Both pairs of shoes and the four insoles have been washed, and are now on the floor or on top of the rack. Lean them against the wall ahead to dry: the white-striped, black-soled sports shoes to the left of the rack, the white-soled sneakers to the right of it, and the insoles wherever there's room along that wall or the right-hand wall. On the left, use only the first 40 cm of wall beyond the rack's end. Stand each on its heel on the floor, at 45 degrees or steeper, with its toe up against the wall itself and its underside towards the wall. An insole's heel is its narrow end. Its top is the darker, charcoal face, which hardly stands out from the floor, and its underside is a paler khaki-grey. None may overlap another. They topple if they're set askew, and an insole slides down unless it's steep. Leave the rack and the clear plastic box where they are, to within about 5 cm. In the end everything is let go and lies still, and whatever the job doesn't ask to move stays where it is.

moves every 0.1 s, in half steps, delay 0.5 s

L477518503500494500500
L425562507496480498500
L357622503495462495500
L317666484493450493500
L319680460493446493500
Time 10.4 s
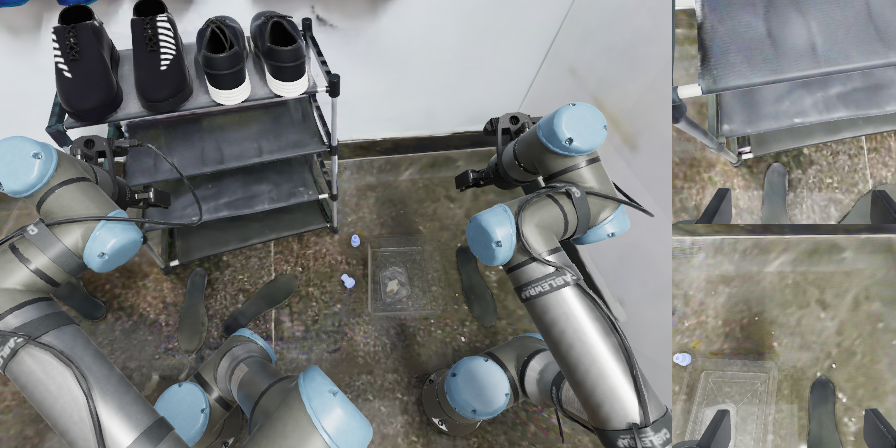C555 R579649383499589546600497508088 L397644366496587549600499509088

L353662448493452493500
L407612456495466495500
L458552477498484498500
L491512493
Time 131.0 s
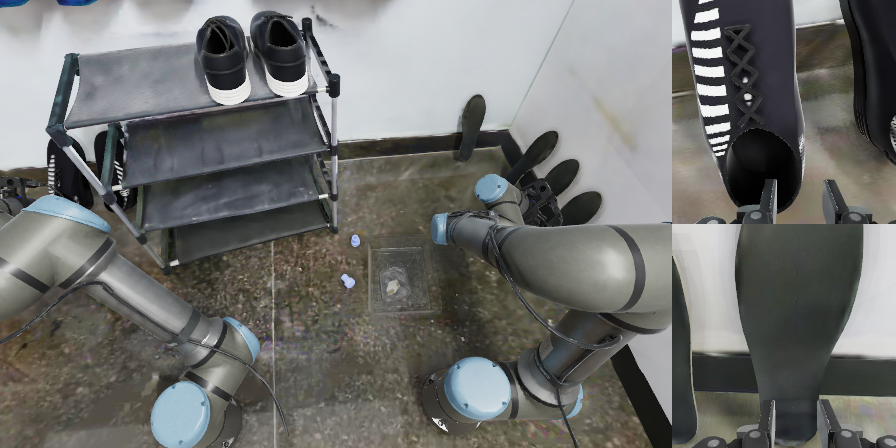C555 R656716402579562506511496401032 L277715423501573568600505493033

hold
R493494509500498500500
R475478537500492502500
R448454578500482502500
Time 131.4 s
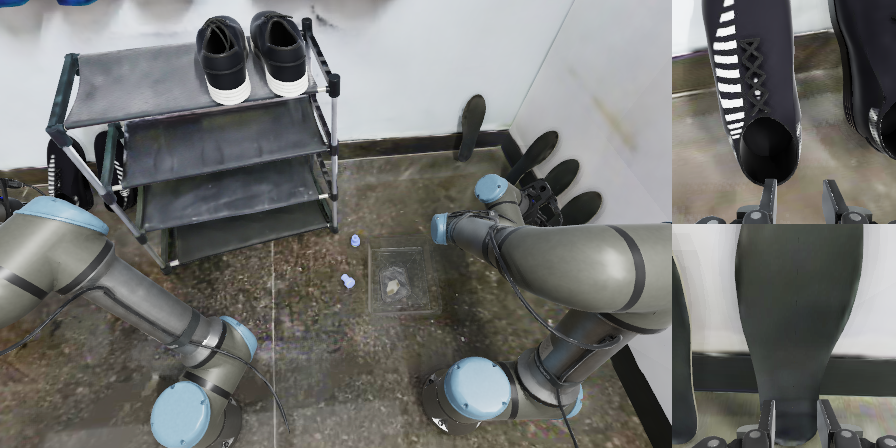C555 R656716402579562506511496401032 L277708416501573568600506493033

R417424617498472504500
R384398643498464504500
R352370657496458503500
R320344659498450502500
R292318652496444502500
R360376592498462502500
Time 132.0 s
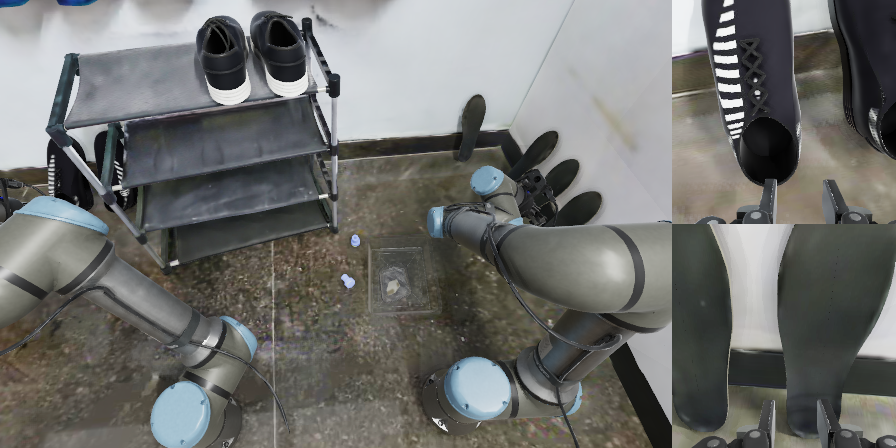C555 R648709414577562513521496402032 L277708416501573568600506493033

R348364576498462502500
R317334564498454500500
R336350557498460500500
R337348533498458500500
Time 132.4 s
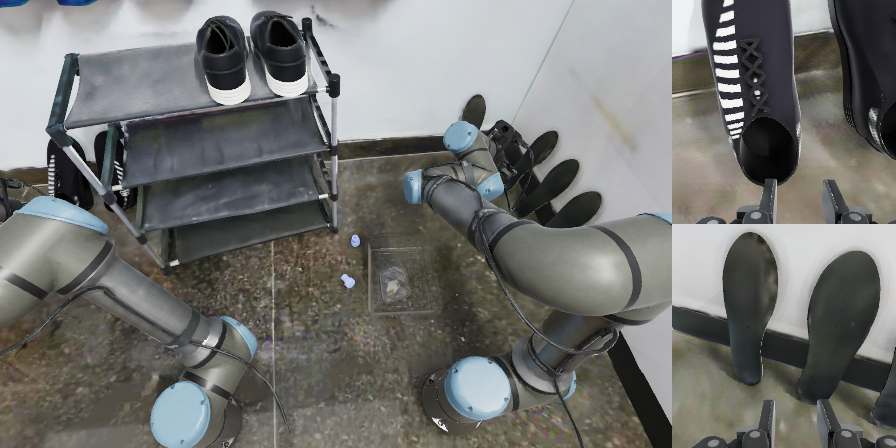C555 R617682443569564534549494413032 L277708416501573568600506493033

R317324512498452500500
R338344509500456500500
R353350484500458498500
R345334463500454498500
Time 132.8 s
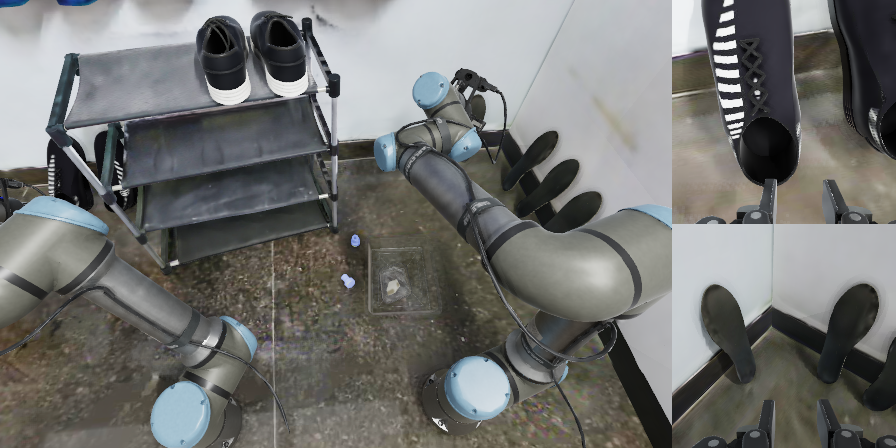C555 R586654456557565550571493429032 L277708416501573568600506493033

R363350465500460498500
R387364452500464498500
R389360438500460496500
R362318411502448496500
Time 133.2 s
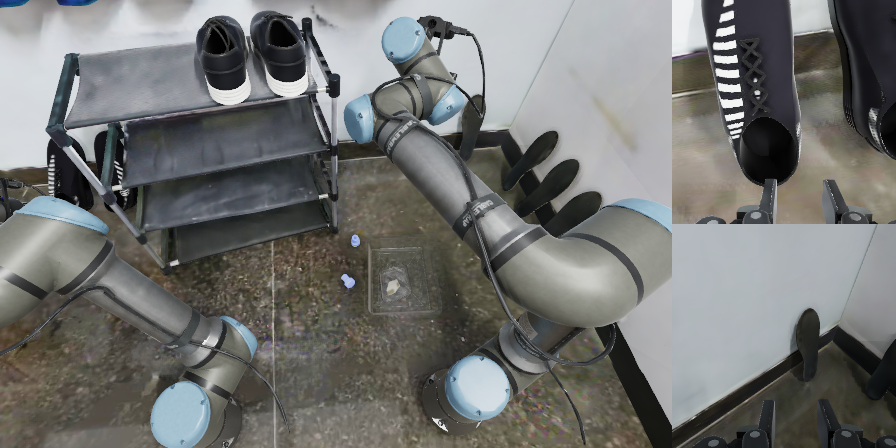C555 R561630457544565562585492448032 L277708416501573568600506493033

R396350411502456496500
R423380420504464498500
R449412437502474498500
R471448460502484500500
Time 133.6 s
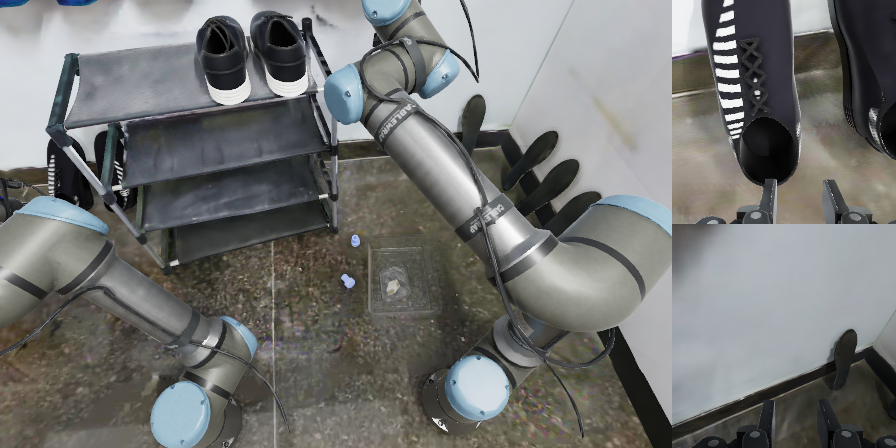C555 R534599449526565572596490475032 L277708416501573568600506493033

R488476482500492500500
R497498496
hold
hold
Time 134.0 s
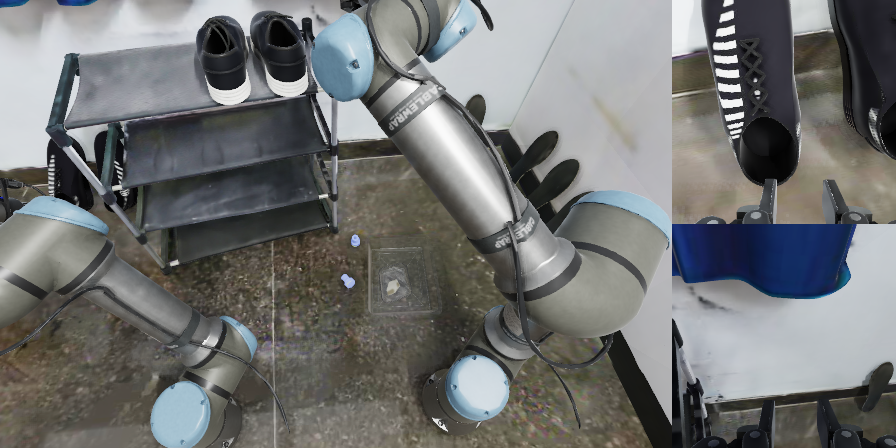C555 R518576434508563577599489498032 L277708416501573568600506493033

hold
R482498500498498500500
R436498496492488497500
R376502489482476496500
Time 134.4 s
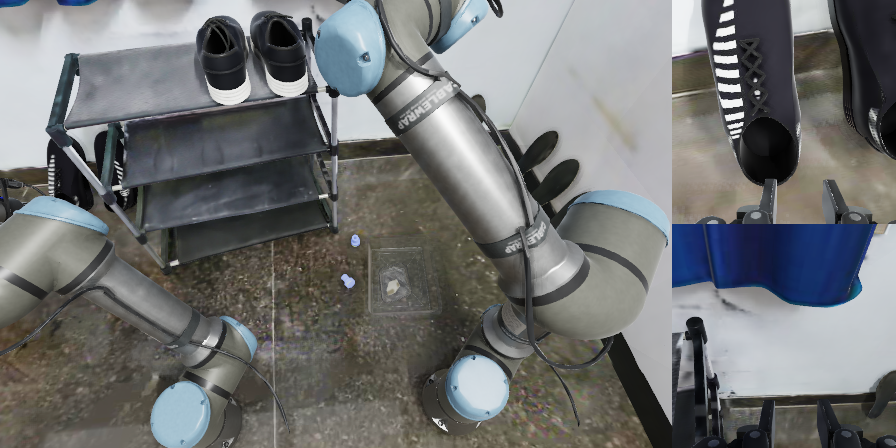C555 R517573432506563578599489502032 L277708416501573568600506493033

R336514476475468493500
R329522465473466493500
R350528460477470493500
R399522468484480496500
R452514484492490497500
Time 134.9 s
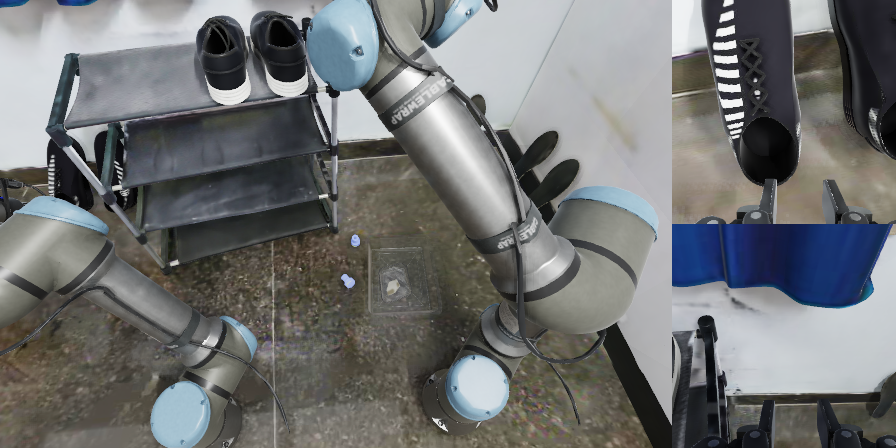C555 R507573431501566575599488509032 L277708416501573568600506493033

R486506496
hold
hold
hold
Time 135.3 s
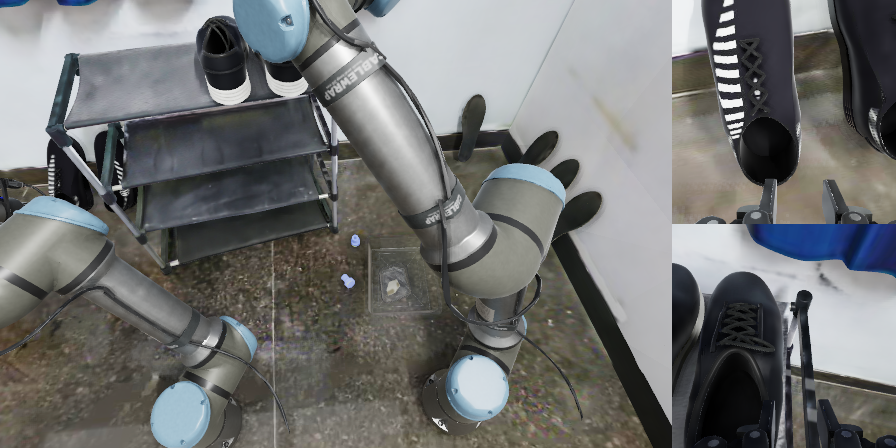C555 R480576424491577563595487529032 L277708416501573568600506493033

R499540524490502497500
R502612565469504492500
R510640582461506491500
R508592553474504495500
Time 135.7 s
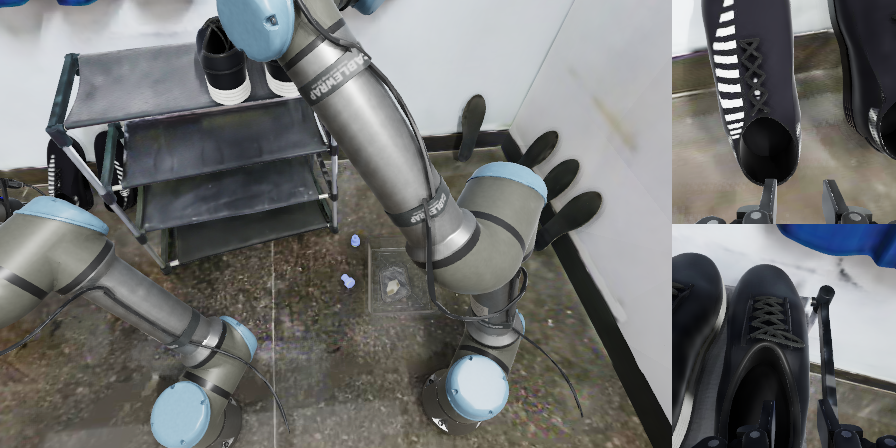C555 R478577424490577563594487531032 L277708416501573568600506493033

R504528517494502499500
hold
hold
R500496498
hold
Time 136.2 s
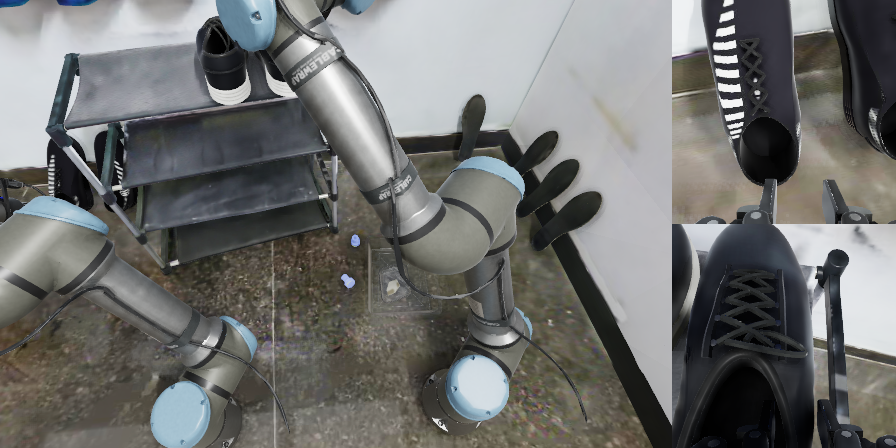C555 R479596435496588548595488530032 L277708416501573568600506493033

hold
hold
R500500500500500500469
R500500500500500500469
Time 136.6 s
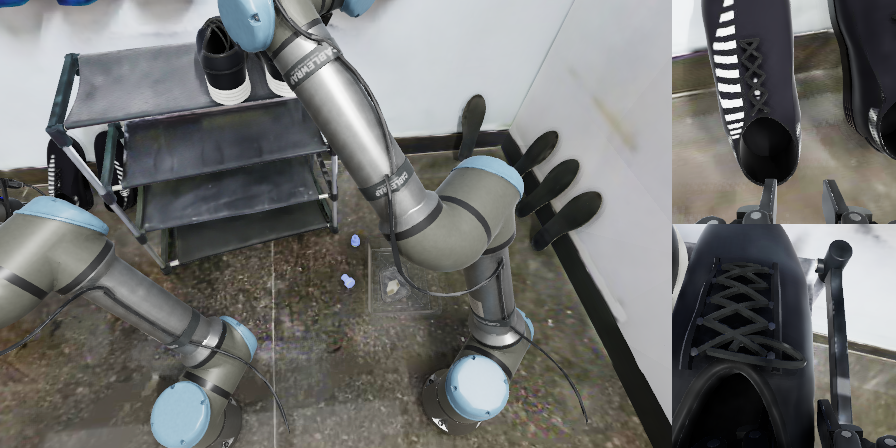C555 R479596435495588548595488530032 L277708416501573568600506493033

R500500500500500500470
R500500500498500500482
R500500500498500500484
R500502500500500500485
R500504502500500500485
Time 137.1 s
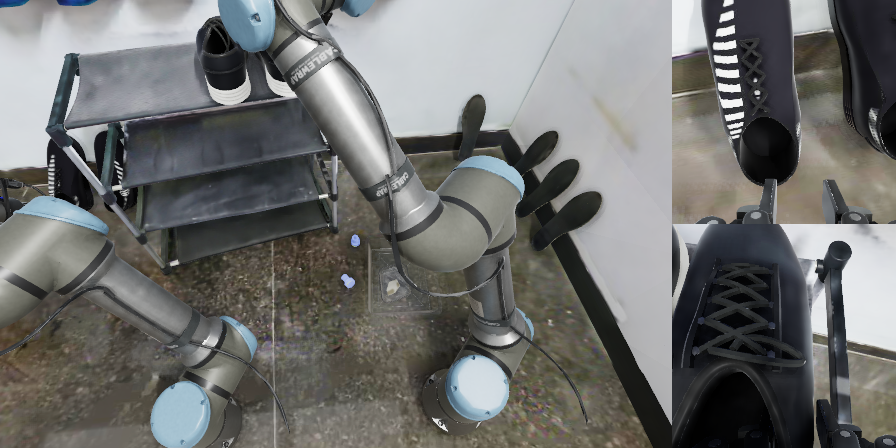C555 R479596435495587548595488530019 L277708416501573568600506493033

hold
hold
hold
hold
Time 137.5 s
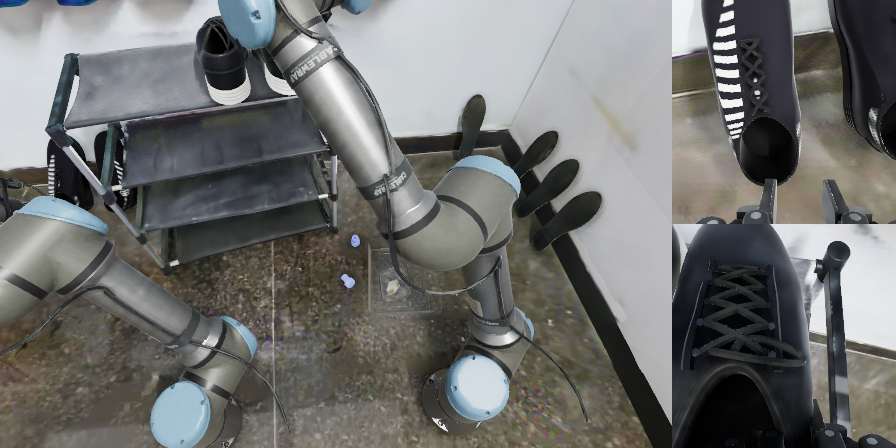C555 R479596435495588548595489530016 L277708416501573568600506493033

hold
hold
hold
hold
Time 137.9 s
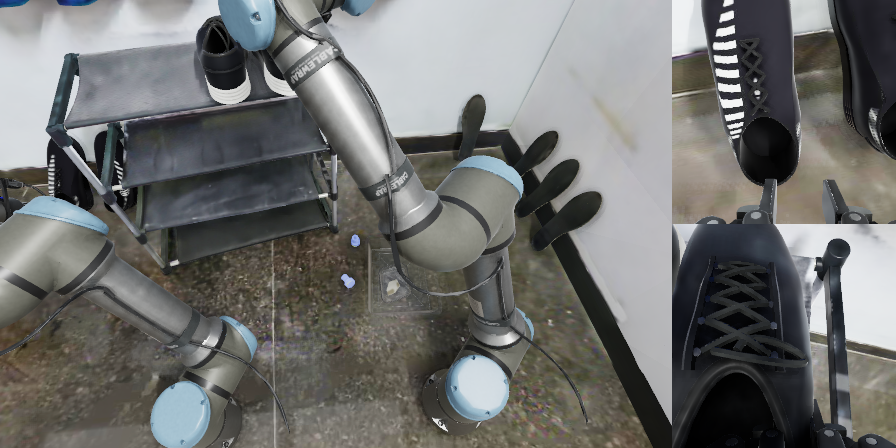C555 R479595435495588548595489530015 L277708416501573568600506493033

R506472487506500503490
R520418464517500510490
R530392453522500515490
R524424467515500510490
R509474489
R500496498
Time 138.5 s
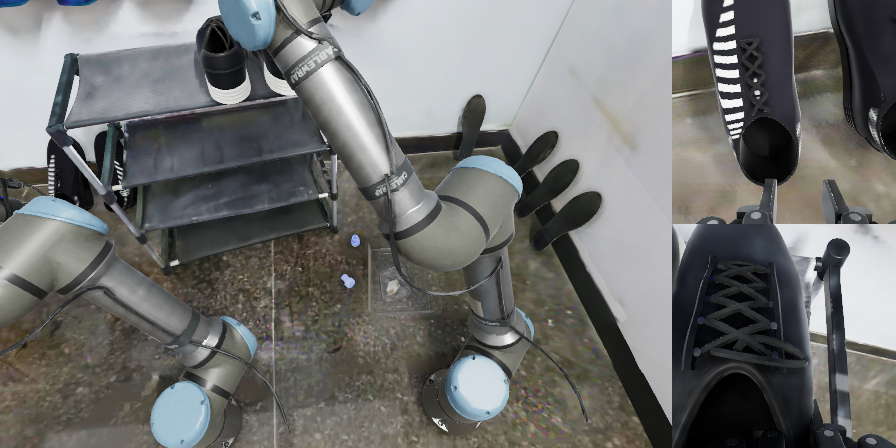C555 R480595435495588548595489530015 L277708416501573568600506493033

hold
hold
hold
R506496499
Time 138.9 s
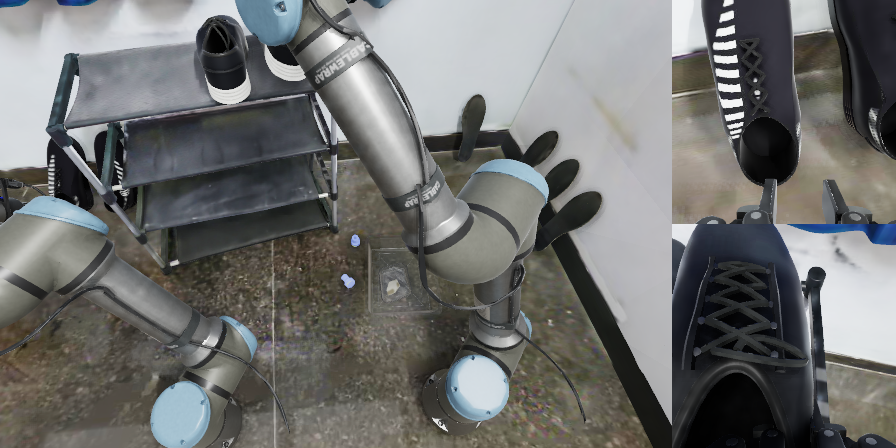C555 R483582429490582556595491529015 L277708416501573568600506493033

R523492495
R548486488502502502490
R573482481503502504490
R592484473505502505490
R607488465505502505490
R618498456505502505490
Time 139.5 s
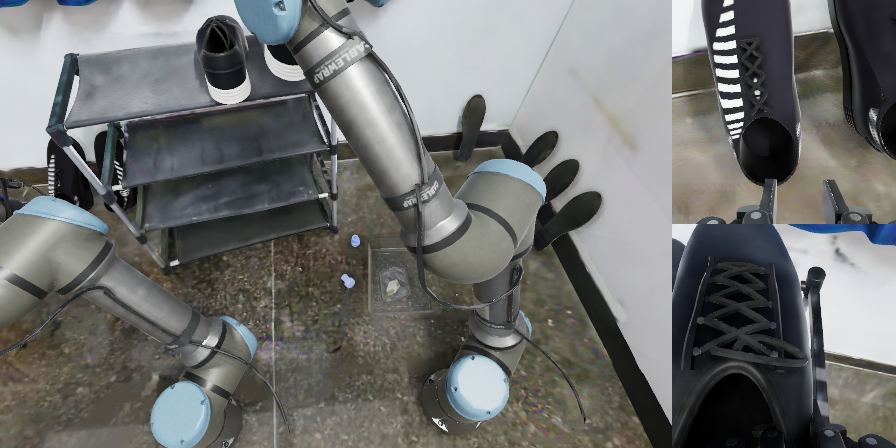C555 R484582429491582556595491529016 L277708416501573568600506493033

R625508449507502507490
R626520443507502505490
R620532440507502505490
R610540443506502503490
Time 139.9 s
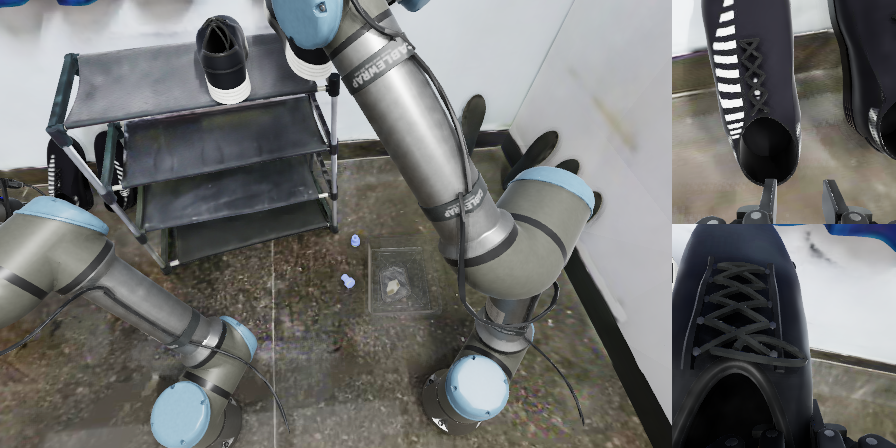C555 R499580424490581558596492528016 L277708416501573568600506493033

R599544446505502505490
R582542454506502503490
R561534461
R537522476
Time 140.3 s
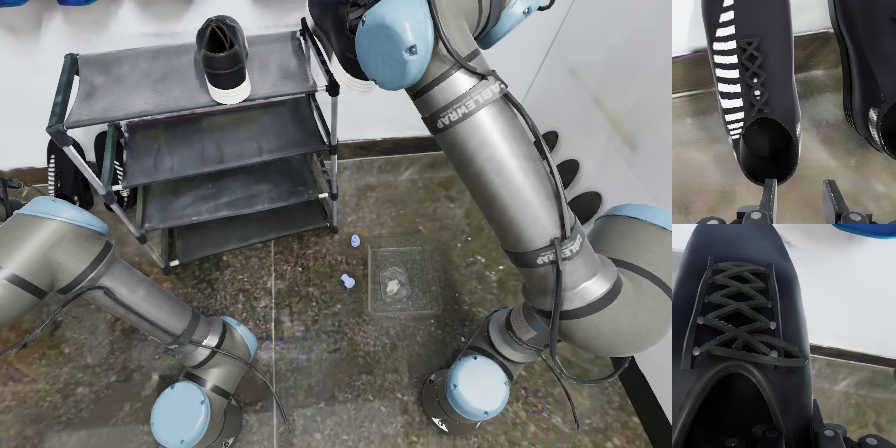C555 R522583415488578562596494526016 L277708416501573568600506493033

R517508490
R504502498
hold
hold
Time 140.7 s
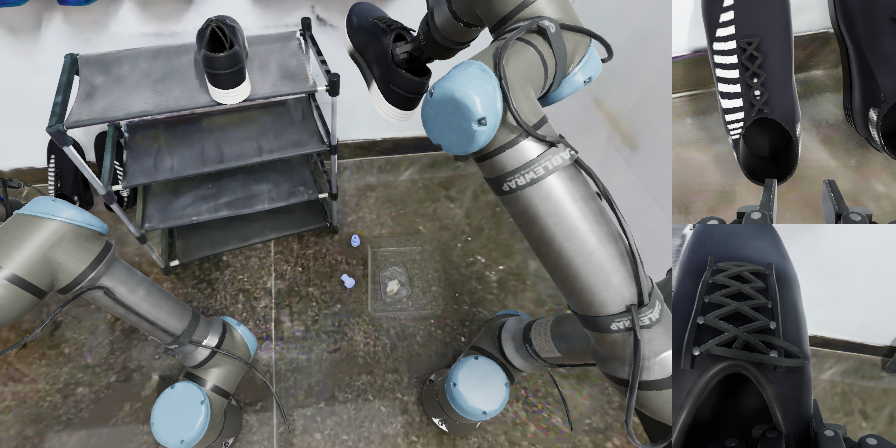C555 R537591406488576564597495525016 L277708416501573568600506493033

hold
hold
R497508510
R484534536500504498490
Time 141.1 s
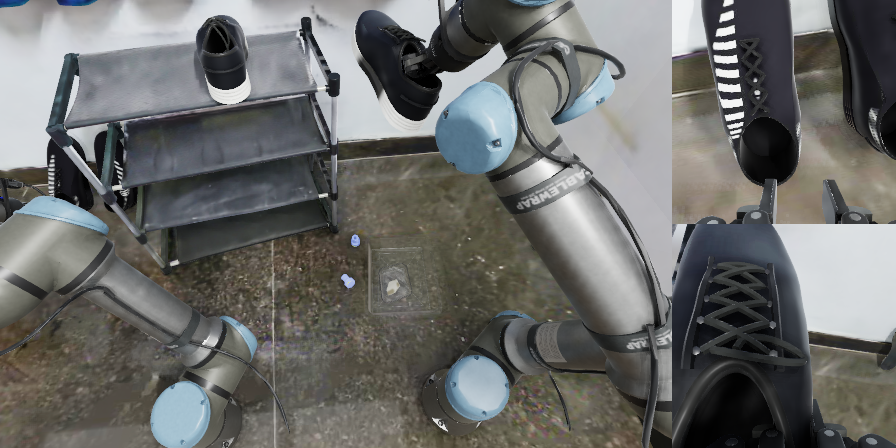C555 R540593404488576564597495525016 L277708416501573568600506493033

R469578575497506496490
R458626614495510491490
R461670638491510491490
R472710650491512489490
R492748652490512487490
R513776641488514486490
R518682585491508491490
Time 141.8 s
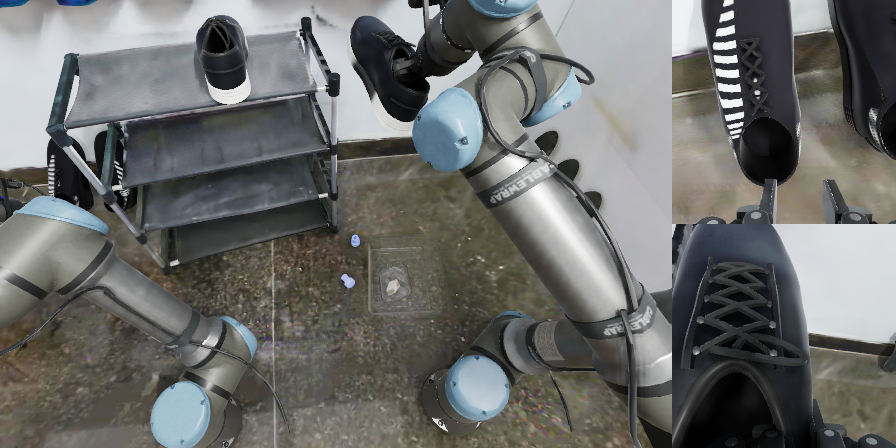C555 R535604416491577564597493522016 L277708416501573568600506493033

R534690567491510491490
R551716559491510491490
R548694550491510491490
R557680531493508493490
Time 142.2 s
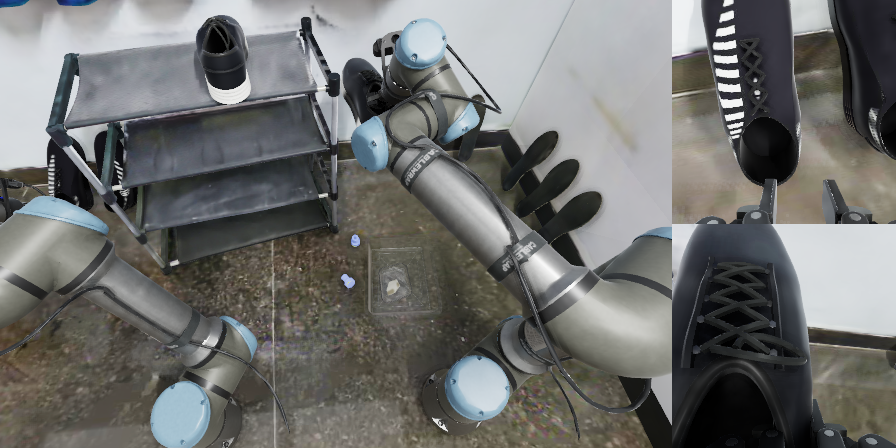C555 R532647443502581559598487515015 L277708416501573568600506493033

R567686516493508493490
R594738507487510490490
R584694492489508493490
R566644486493508495490
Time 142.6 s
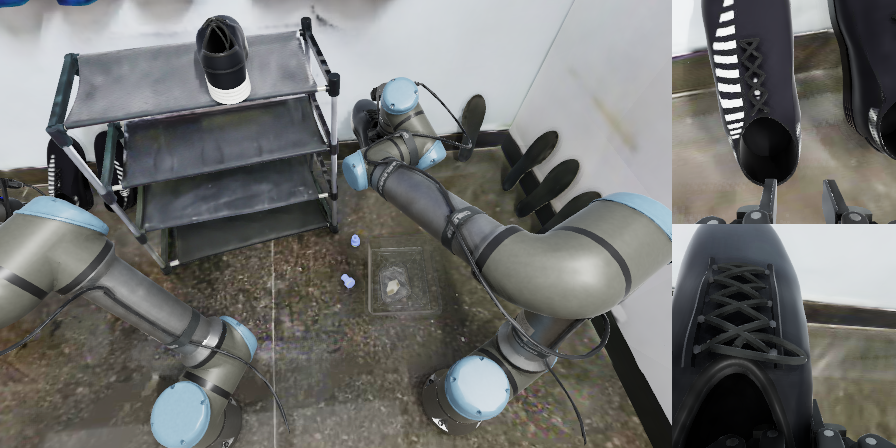C555 R540685455510584554598482509015 L277708416501573568600506493033

R542588487496504498490
R517538494
R504512497
R500504498
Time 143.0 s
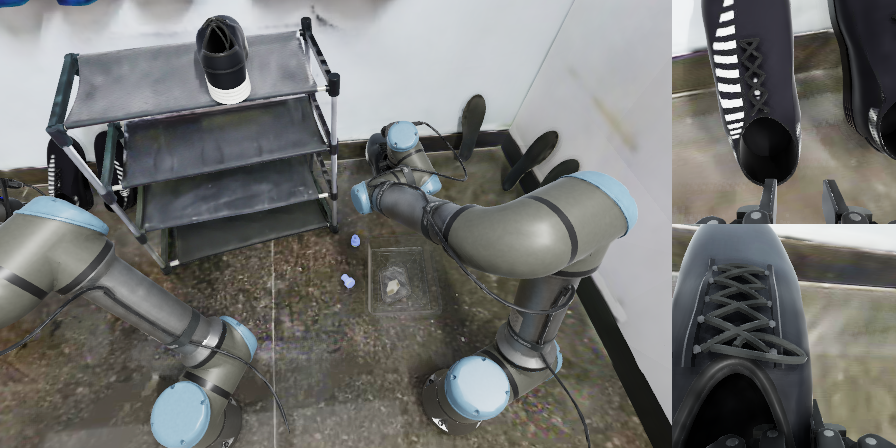C555 R554719456517586548597478505015 L277708416501573568600506493033

hold
hold
hold
R500512500
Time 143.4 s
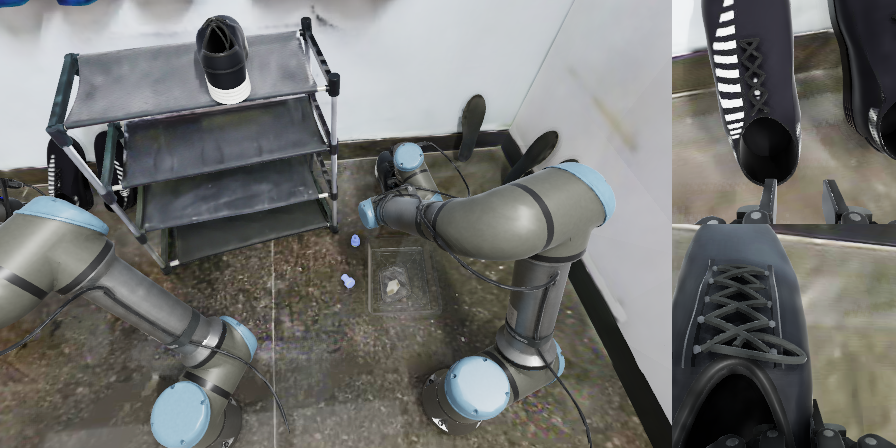C555 R559729455518586547597477504015 L277708416501573568600506493033

R500520500502500500490
R500526498
R500524498504500500490
R500524498
R500524498
R500514498
R500506500
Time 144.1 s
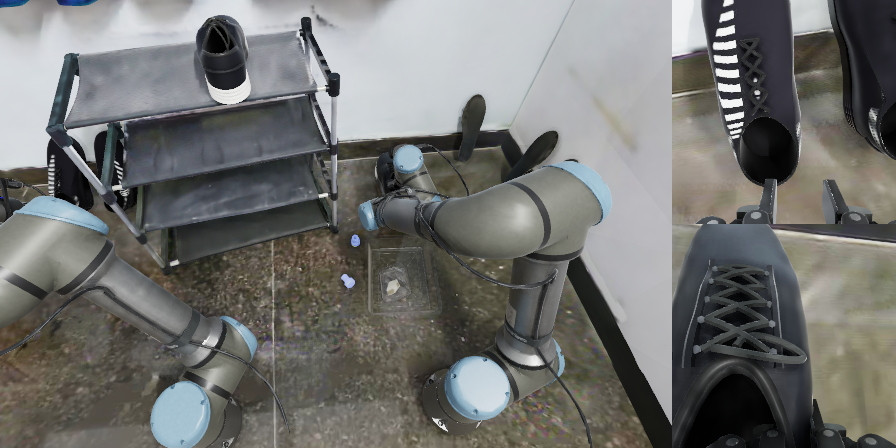C555 R559732454518586548597477504015 L277708416501573568600506493033

R500500500502500500517
R500500500502502500517
R500500500502502500517
R500502500500500500508
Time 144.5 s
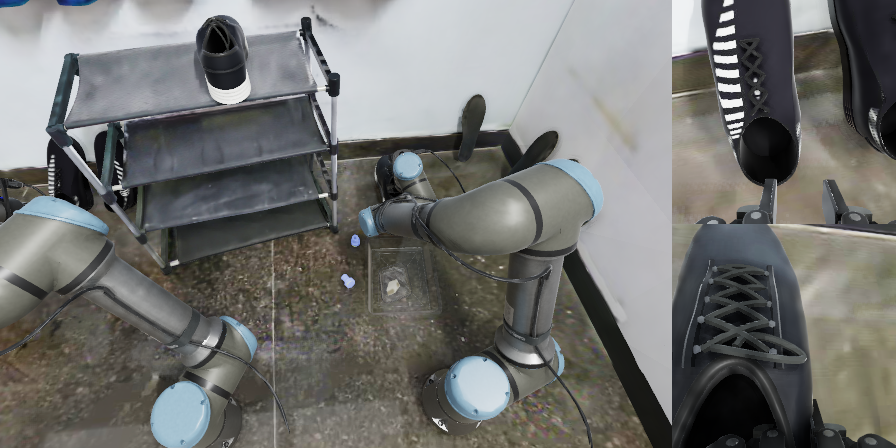C555 R559736454518586549597478504015 L277708416501573568600506493033

R500502498490500501500
R500502496482500500500
R501502494470504500500
R501500494466504502500
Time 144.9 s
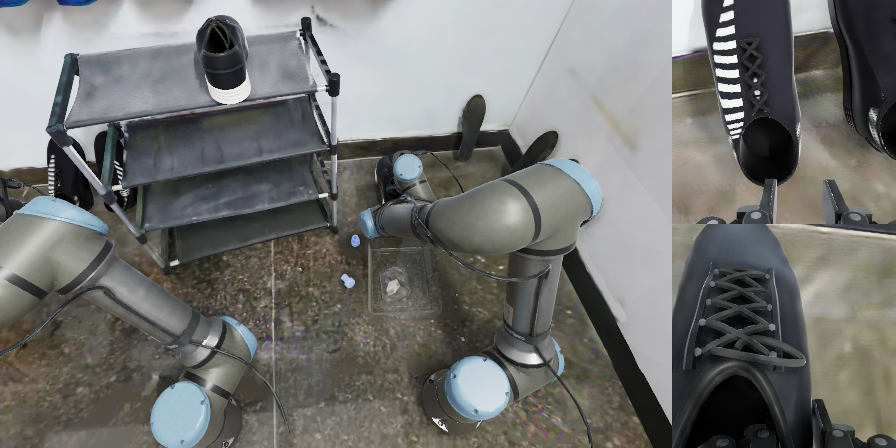C555 R559736454518585549597478503032 L277708416501573568600506493033

R501500492461506503500
R501504490461506503500
R501502490459506503500
R501502492459506503500
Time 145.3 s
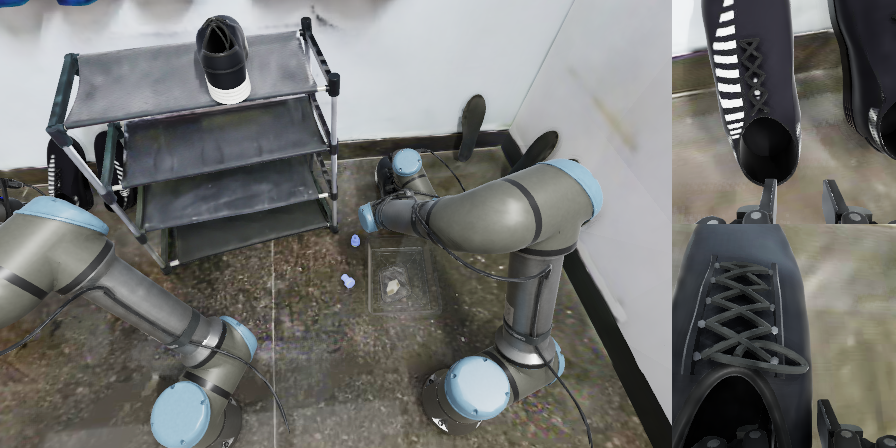C555 R559737453518590540597478505032 L277708416501573568600506493033

R501504492465504504500
R501504492469504502500
R501502494484502502469
R500502498492502499469
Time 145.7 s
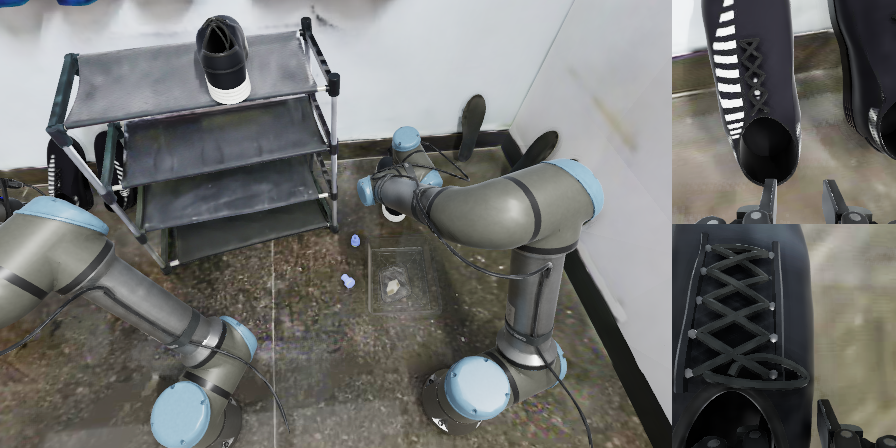C555 R559737452517597516598481507032 L277708416501573568600506493033

R500502500500500500470
R500500500500500500480
R500500500500500500482
R500500500502502500482
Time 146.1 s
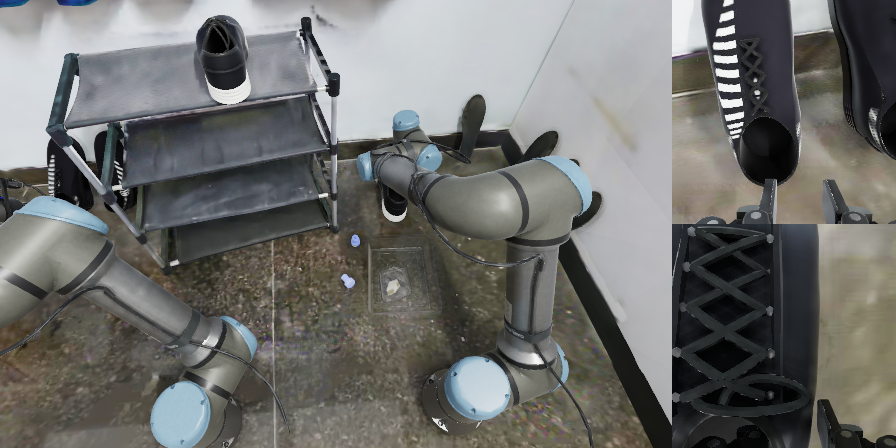C555 R559737451516599496598485508031 L277708416501573568600506493033

R500482502510500499482
R498462504520498500490
R495456509532498500490
R494462515540498503490
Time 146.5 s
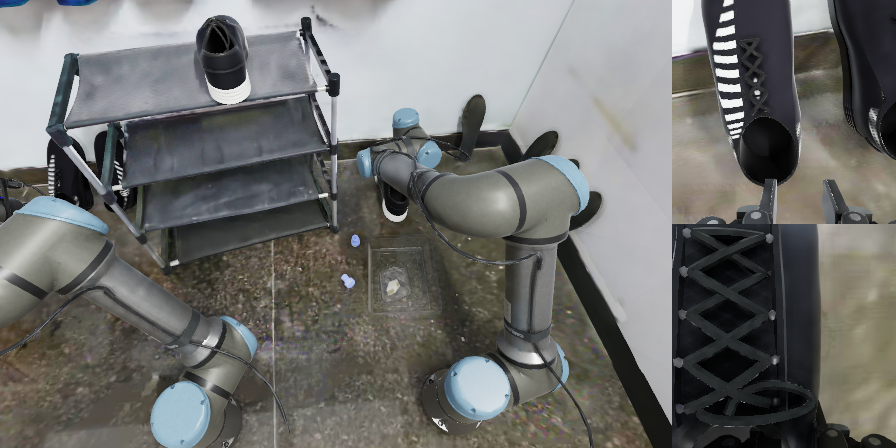C555 R559737450516599496598484508018 L277708416501573568600506493033

R493472521544498501490
R493474523544498501490
R491476525542498501490
R491476525542498501490
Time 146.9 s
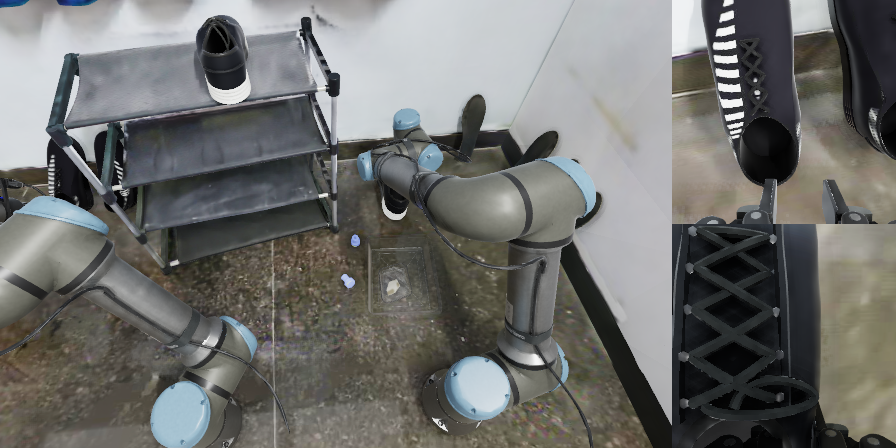C555 R559733451516599506598484507017 L277708416501573568600506493033

R491476527540498501490
R491480527538498501490
R493484523530498502490
R493488521524498501490
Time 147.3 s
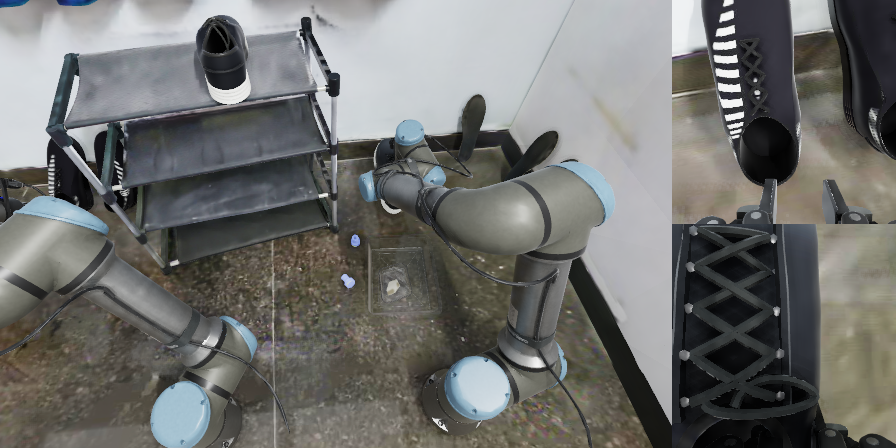C555 R557729455514593533599483504017 L277708416501573568600506493033

R496490520520500500490
R496490520520500500490
R496492518520500500490
R497494512514498500490
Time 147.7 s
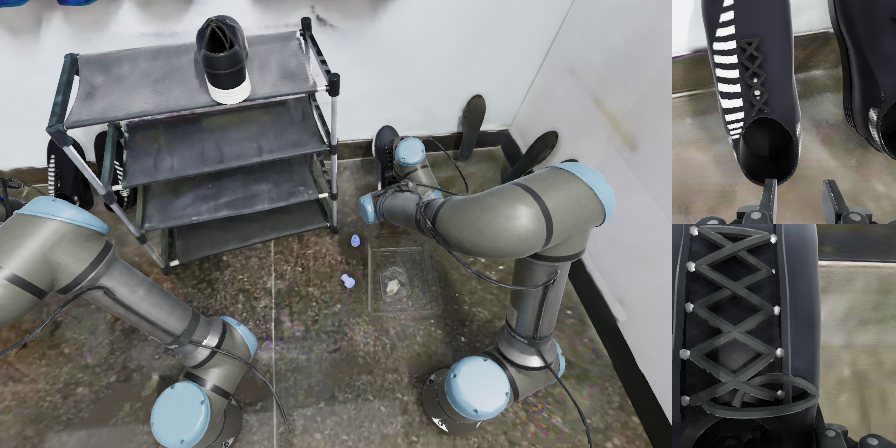C555 R556725460513583554599483502017 L277708416501573568600506493033

R497496512512498499490
R499496512510500499490
R498496514512500501490
R499494510512500501490
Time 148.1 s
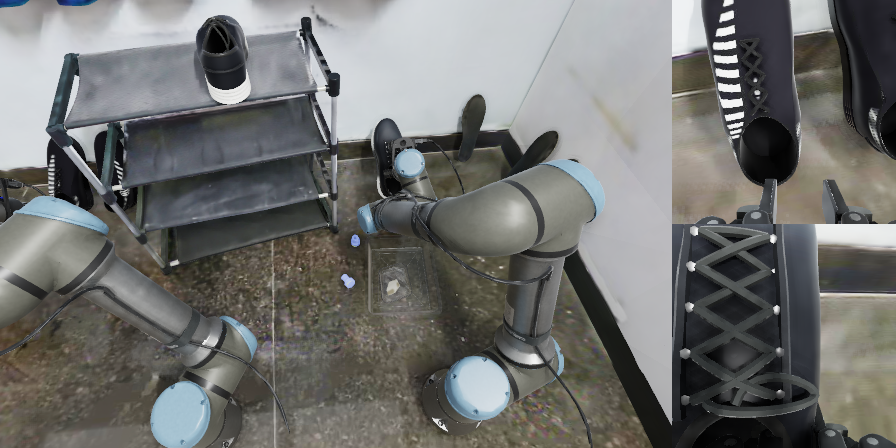C555 R555723464512575565599484500017 L277708416501573568600506493033

R497496510510500501490
R499496508508500499490
R497496510508500499490
R499494508508500499490
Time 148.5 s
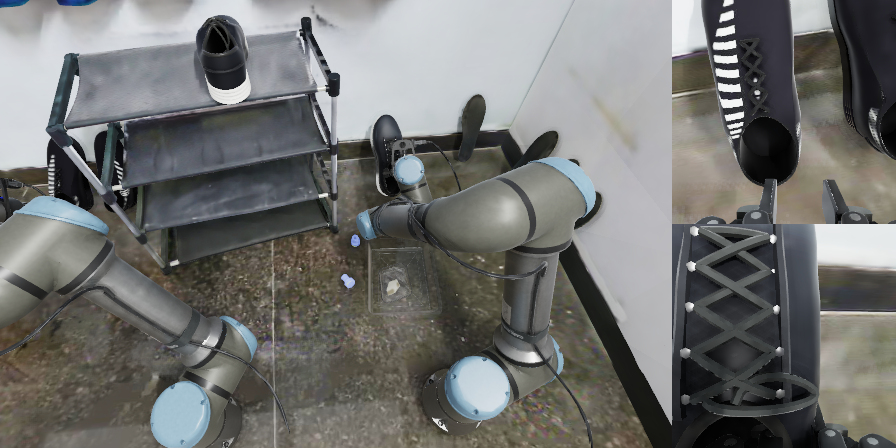C555 R554722466512570570599484499017 L277708416501573568600506493033

R499498506508500501490
R500498504
R500498504
R500498504504500500490
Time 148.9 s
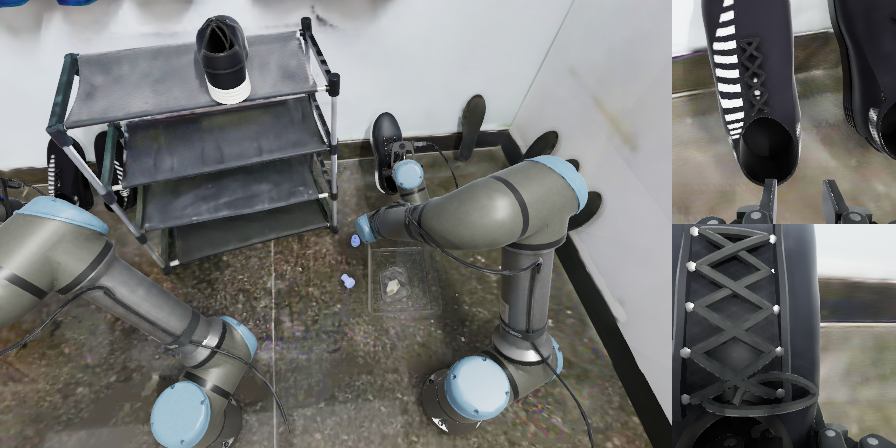C555 R554721467511566574599484499017 L277708416501573568600506493033

R499498506
R499498506506500499490
R499498506506500499490
R499496506506500501490
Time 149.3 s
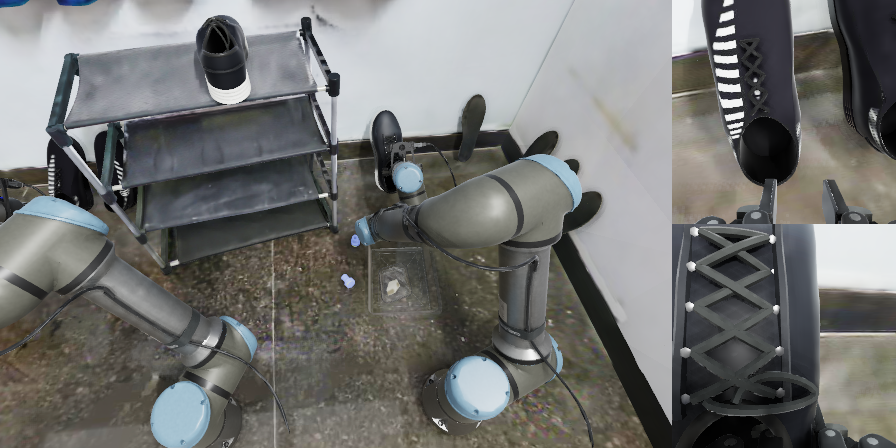C555 R553721468511564576599485499017 L277708416501573568600506493033

R499498506506500501490
R499498506
R499496506506500501490
R497496506506500501490
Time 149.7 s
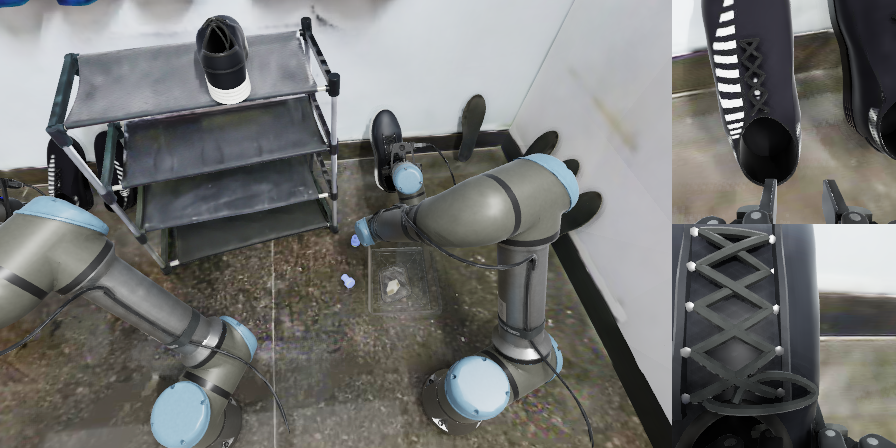C555 R553721469511561578599484498017 L277708416501573568600506493033

R500496504
hold
hold
hold
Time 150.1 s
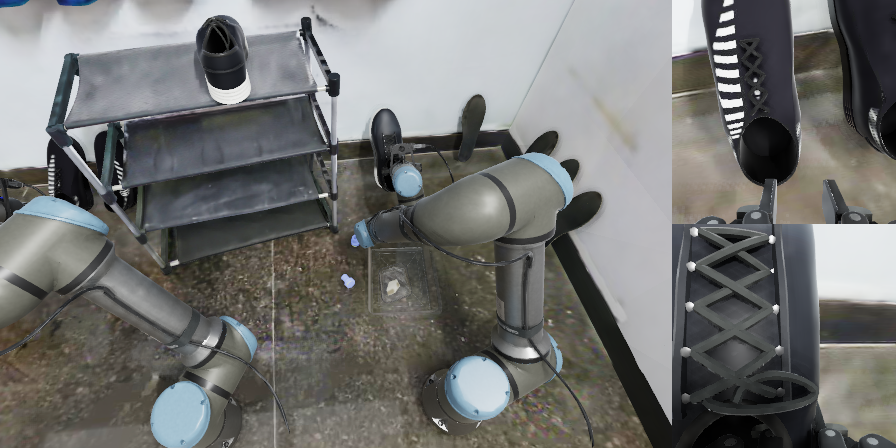C555 R553720470511559580599485498017 L277708416501573568600506493033

hold
R499504508502502498490
R498510518
R497514524504502498490
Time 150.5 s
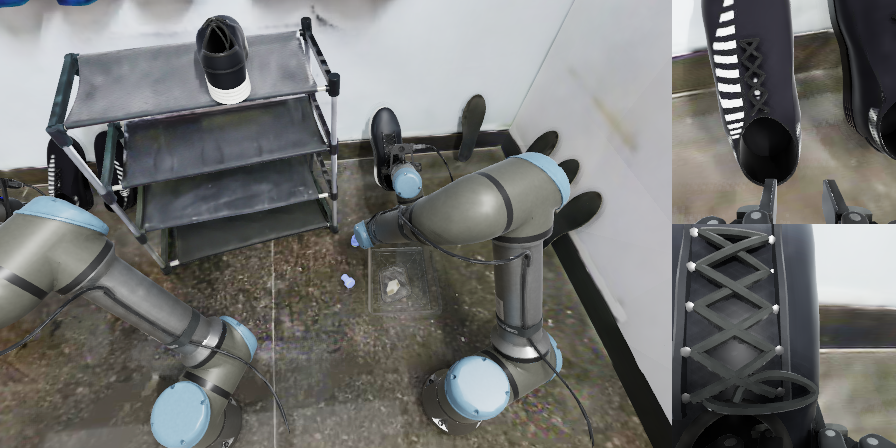C555 R553720471510557581599485498017 L277708416501573568600506493033

R497514524
R500512520504502498490
R500512520
R499508512
R497504506
R500502502500500498514
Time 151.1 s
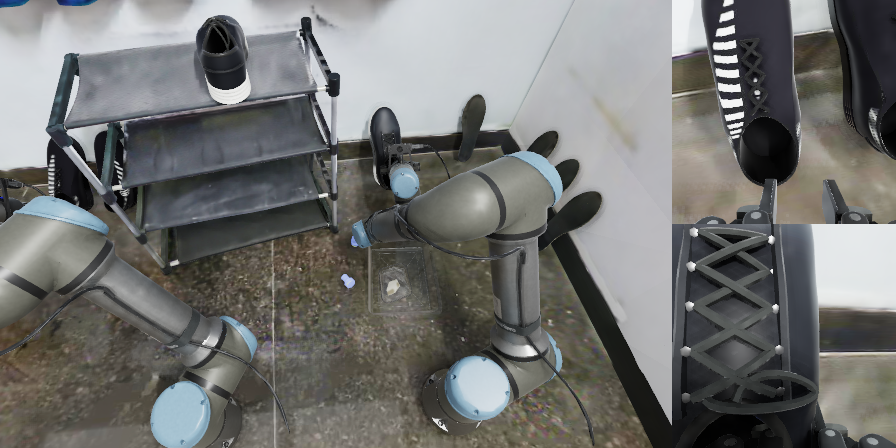C555 R552722474512556582599484497017 L277708416501573568600506493033

R500502502500500498513
R500502502500502500513
R498500500500500502505
R494488479
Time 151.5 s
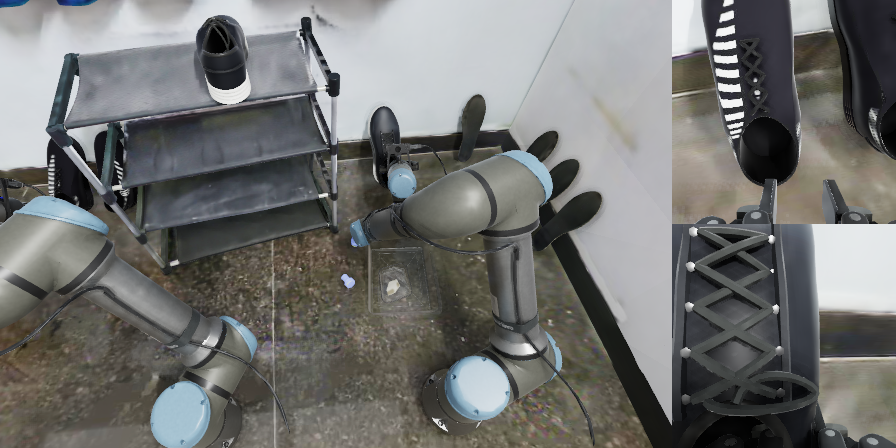C555 R552723477513554583599484496016 L277708416501573568600506493033

R493472457
R491456439
R490454434
R490450436
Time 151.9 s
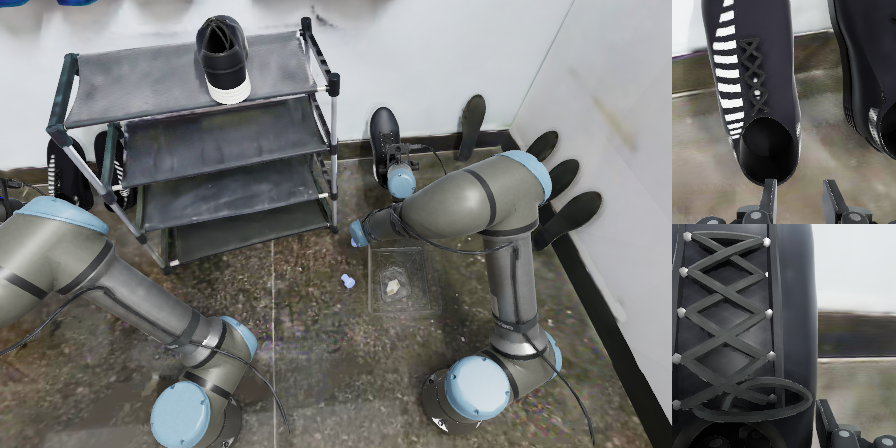C555 R552724477513554583599484495030 L277708416501573568600506493033

R489446438
R489422456
R489402473502498500500
R492382483
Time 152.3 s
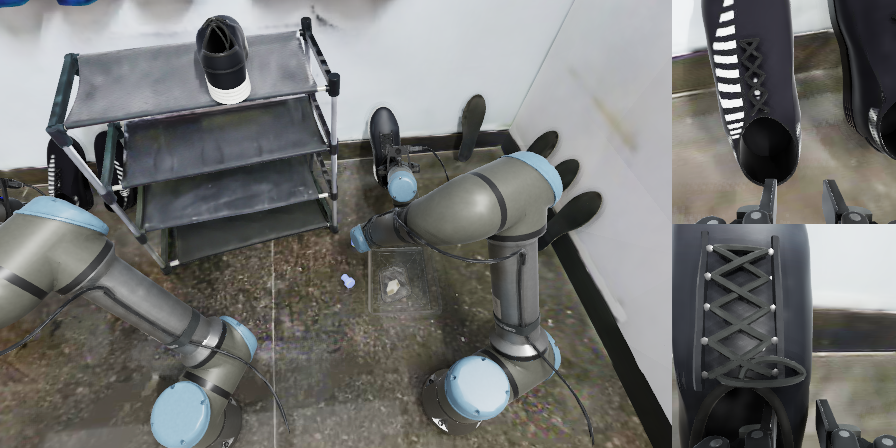C555 R551718467513555583599484496030 L277708416501573568600506493033

R494378483
R495374477500498500500
R499376476500496502500
R504378466
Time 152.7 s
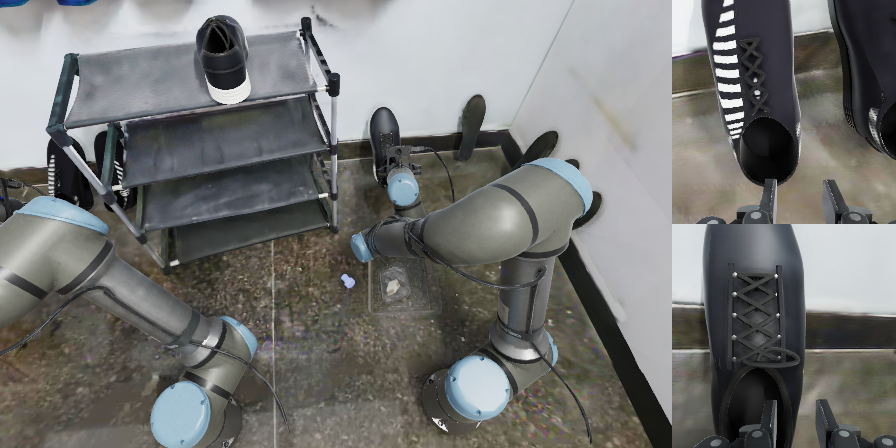C555 R549705459512554583599484496030 L277708416501573568600506493033

R507380463
R514382453502498500505
R516384450502498502505
R521390444502496502506
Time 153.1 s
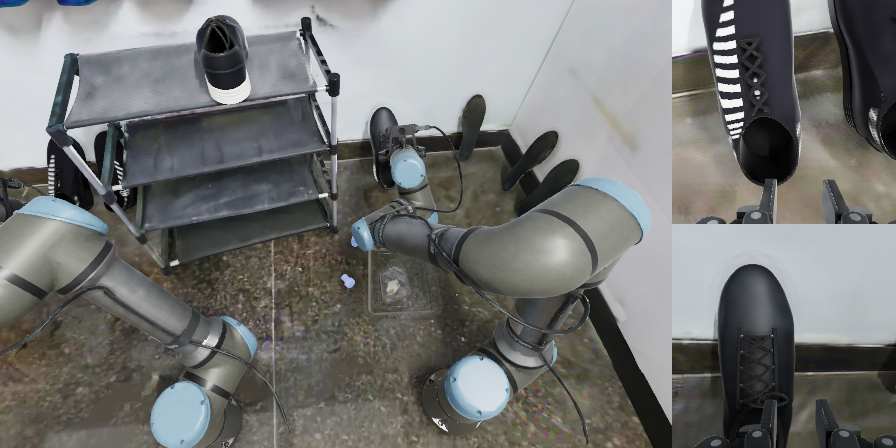C555 R548683455511554583599483498030 L277708416501573568600506493033

R521390442
R526396437
R530398431500498500500
R535406426502496502500
